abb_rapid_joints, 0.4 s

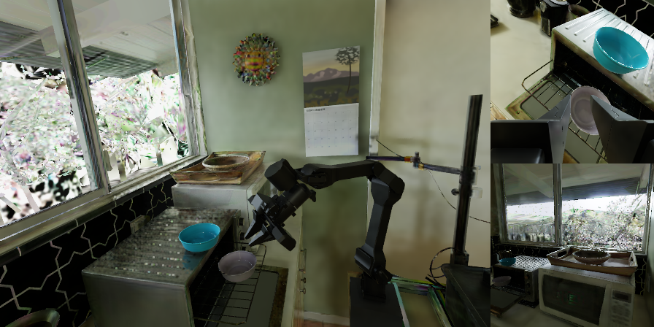R joints 37 79 79 -39 4 -15, 326 233 286, 66 41 -63, 67 -70 25, 24. Camera 103 763 624, 38 -90 -22, -93 -37 -7
MoveAbsJ [37.1,79.2,79.3,-39.4,3.8,-15.1], vmax, fine, tool0;
g_MoveTo 24.1;

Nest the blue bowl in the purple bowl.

MoveAbsJ [35.9,87.3,91.5,-42.0,2.4,-16.4], vmax, fine, tool0;
g_MoveTo 23.9;
